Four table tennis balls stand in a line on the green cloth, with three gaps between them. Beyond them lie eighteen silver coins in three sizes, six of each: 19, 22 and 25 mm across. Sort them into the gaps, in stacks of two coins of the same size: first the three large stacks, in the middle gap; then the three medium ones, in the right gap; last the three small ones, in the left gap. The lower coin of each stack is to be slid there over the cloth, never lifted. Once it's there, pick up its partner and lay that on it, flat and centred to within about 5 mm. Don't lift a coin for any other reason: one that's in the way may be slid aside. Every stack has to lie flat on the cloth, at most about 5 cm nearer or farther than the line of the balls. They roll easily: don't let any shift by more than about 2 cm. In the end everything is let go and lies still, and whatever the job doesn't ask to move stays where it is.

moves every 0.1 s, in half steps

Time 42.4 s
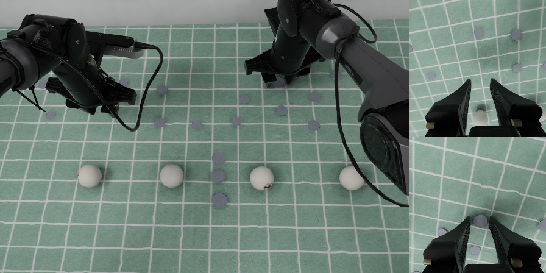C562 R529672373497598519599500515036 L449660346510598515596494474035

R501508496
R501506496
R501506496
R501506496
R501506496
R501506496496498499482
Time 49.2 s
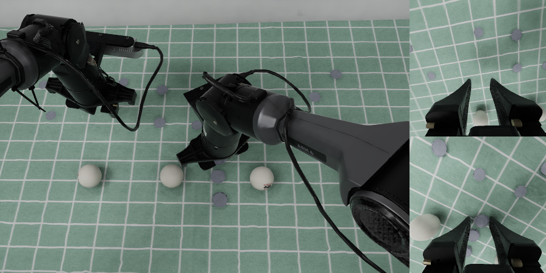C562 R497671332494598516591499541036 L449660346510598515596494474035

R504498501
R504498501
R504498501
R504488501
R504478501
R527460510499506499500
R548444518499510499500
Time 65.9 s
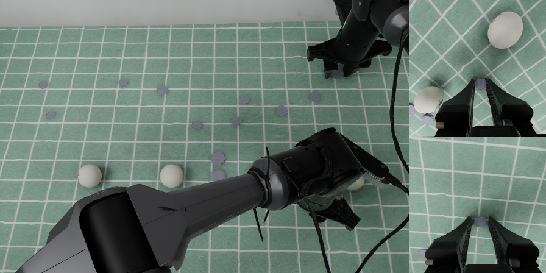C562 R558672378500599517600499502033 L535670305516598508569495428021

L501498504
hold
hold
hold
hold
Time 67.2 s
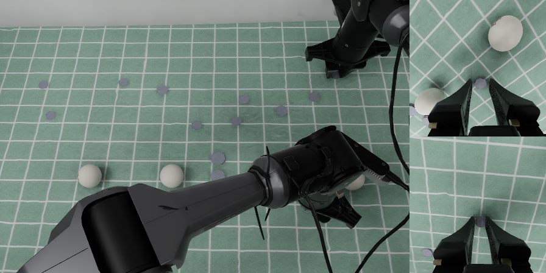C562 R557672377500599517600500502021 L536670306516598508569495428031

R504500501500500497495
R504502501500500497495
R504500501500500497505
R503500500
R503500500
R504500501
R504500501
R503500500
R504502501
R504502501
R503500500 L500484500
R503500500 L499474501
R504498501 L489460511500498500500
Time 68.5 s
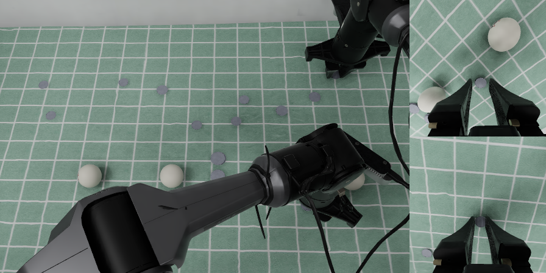C562 R557672377500599517600500502021 L536668306515598508569495428031

R504496501 L479448518499496499500
R503496500 L467440532500492497500
R503494500 L458436540501490496500
R504492501 L467454532501492496500
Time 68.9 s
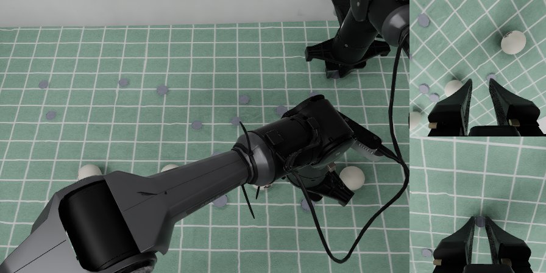C562 R557672377500599517600500502021 L531661311515598509571495430031

R503490494 L459468532501492499500
R502488490 L450476537500490500500
R502486487 L446474539500490500500
R498486477 L440474547499490499500
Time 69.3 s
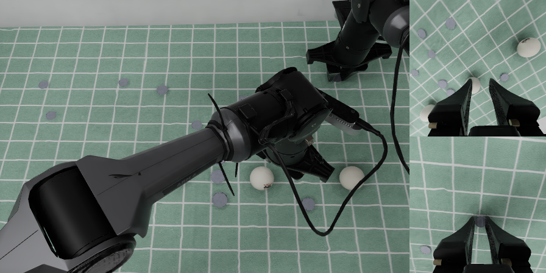C562 R558672375501599515600499502021 L523655319515598511576496435031

R493490467503498500500 L438476551499488499500
R492488466 L440482547499488499500
R489488463507498502500 L439484546499488499500
R484486460507496502500 L439486546499488499500
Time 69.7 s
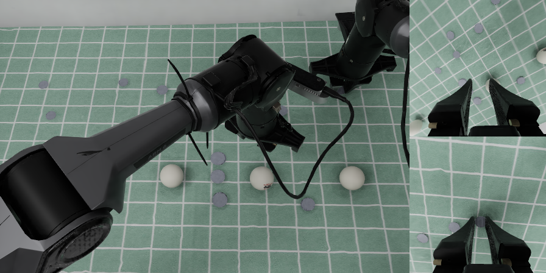C562 R558672367501599514600499502021 L513653328514598512580496440031

R482490459507496502500 L443488544500490497500
R478490460506496500500 L443492547500488497500
R475488460506496500500 L443496550500488497500
R474488461506496500500 L447500549500488497500
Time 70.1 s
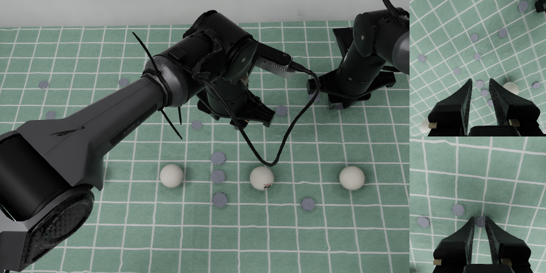C562 R556672358501599514600499504021 L502652337513598513584496446031

R469486460507494502500 L446502550501488496500
R468480461507494502500 L444504552501488496500
R468480464507494502500 L448506550501490496500
R467480468507492502500 L447510552501488496500
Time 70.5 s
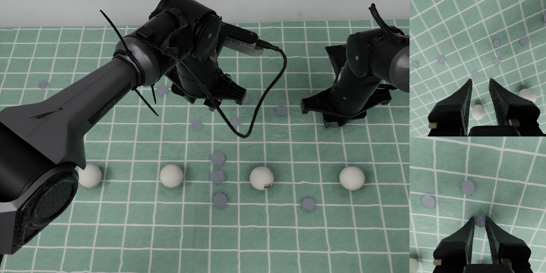C562 R552672349501599512600498507021 L492652346513598515588496452031

R465482470510492502500 L445514556501488496500
R465484473511492503500 L451518553501488496500
R461484468511492503500 L451520556501488496500
R458488463510492504500 L450524557503488497500
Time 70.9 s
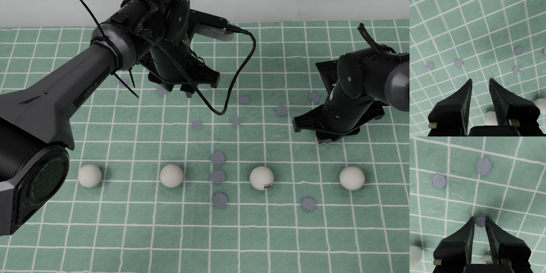C562 R547672341500599513599498512021 L482655354512598515591496459031

R464490474508494503500 L464522546503492497500
R462490470508492503500 L468526542503492497500
R457490458508490503500 L467528543503492497500
R455492448508488503500 L473530538501494496500
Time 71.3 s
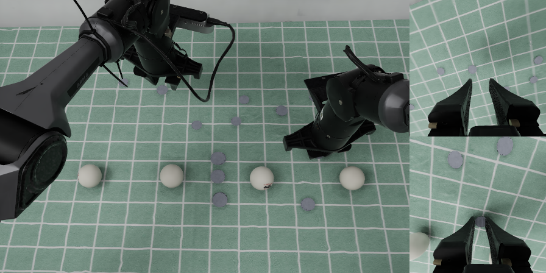C562 R542672333499599514599498517021 L475659361511598516593496463031

R461486451506490503500 L478530529501494496500
R467488463506492503500 L490526521503496494500
R474486470506492503500 L500520514
R479488478507494504500 L504518507
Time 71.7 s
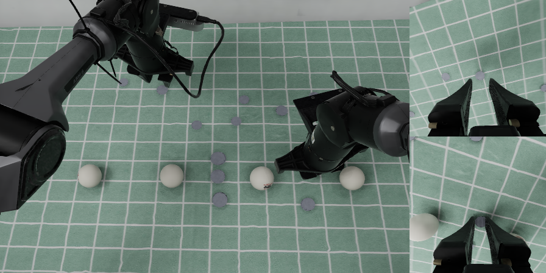C562 R538672326499599513598498521021 L472662364511598517594495465031

R483492483507496504500 L504522501
R483496488508496503500 L503524500
R485492490507496504500 L503524500
R485492490506496503500 L503522500
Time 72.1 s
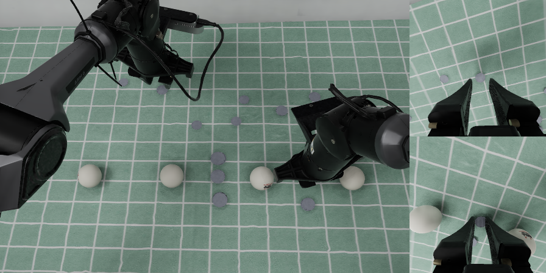C562 R537672322498599515597498523021 L472664364512598518593495465031

R486490488506496503500 L504518499
R486490488504498504500 L503514497
R486494491 L503514497
R489494497 L503512497
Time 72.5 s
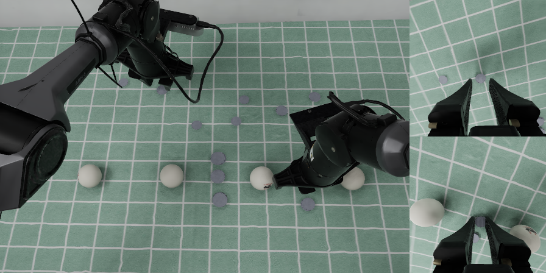C562 R536672320498599515597498524021 L472666364512598517593495465031

R489492500 L504514499
R489492500 L504516499
R489490503 L504518499
R500500500500500500500 L500500500500500500500
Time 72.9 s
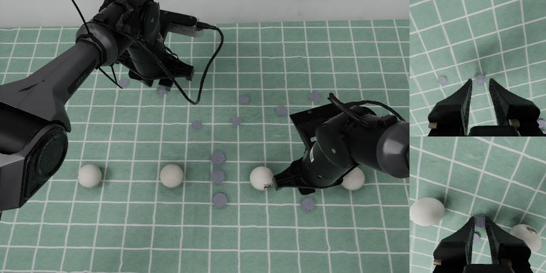C562 R536672320498599515597498524021 L472666364512598518593495465031

L500500500
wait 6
L501510499
L501518499500500497500
L501526499
L501532499
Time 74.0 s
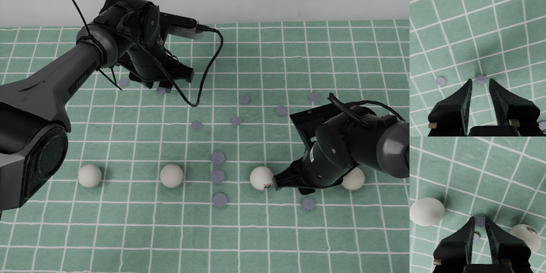C562 R536672320498599515597498524021 L472668364512598518593495464031

L501530499
L501524499
L501518499
L501512499
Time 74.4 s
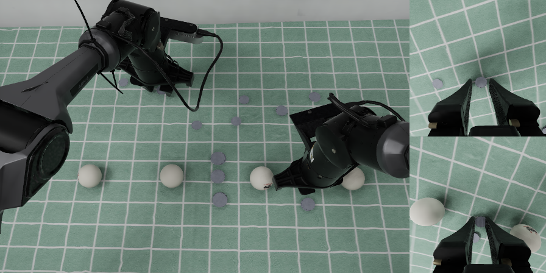C562 R536672320498599515597498524021 L472671364512598518593495464031

L501510499
L501508499
L501508499
L501508499
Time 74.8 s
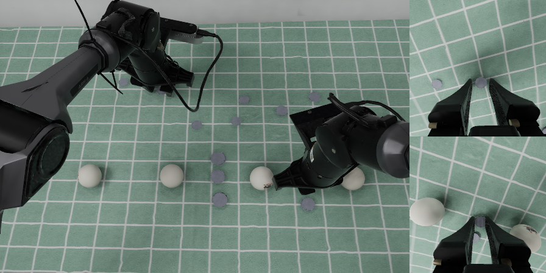C562 R536672320498599515597498524021 L472671364513598518593494465031

L501506499
L501506499
L500506497
L500506497
R500500500500500500514 L500506497499500501483
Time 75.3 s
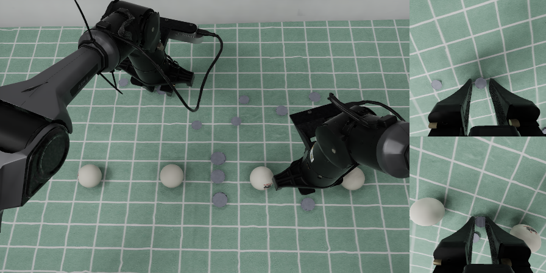C562 R536672320498599515597498524024 L472671365513597518593494465027

R500500500500500500512 L500506497499500501483
R500500500500500500506 L499506496499500501492
L497506497499500501493
L497504497499500501493
L499504496499500501493
R500488500 L500504497
R500478500499500501500 L499504499
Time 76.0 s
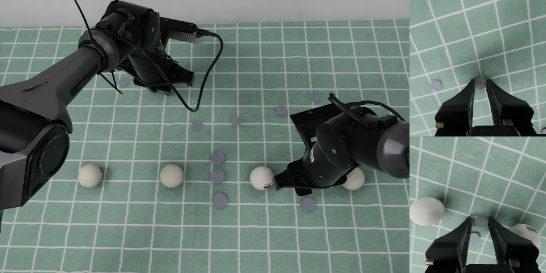C562 R536672319498599515597498524032 L473671365513597518593494465021

R512458516499504501500 L497490497
R525440534500508503500 L497478497
R547430574503514503500 L517458483499504501490
R568430604504520504500 L537438469499508501490
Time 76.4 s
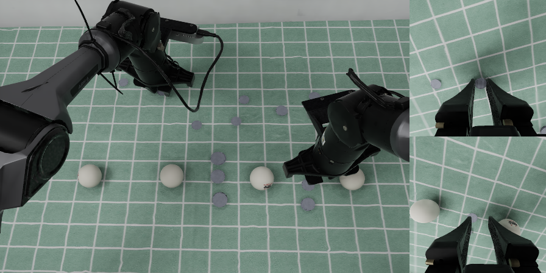C562 R542666324500599511598498519032 L473671363513598517593494464021

R587442622503522503500 L576430443500514500490
R596458624501524501500 L610422424506518497490
R593470616500522500500 L630428410507522496490
R586476609501522501500 L637440403506524497490
